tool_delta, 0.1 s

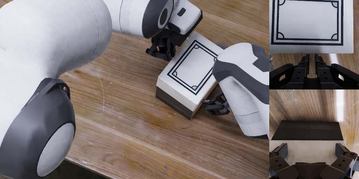R 201 941 429, -40 84 36, -60 5 -80, 85. L 86 911 516, 18 98 -11, -60 2 -80, 10. Camera 1046, 0 91 42, 100 0 0

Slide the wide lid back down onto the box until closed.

R481495505495500502501 L515488517498508501501
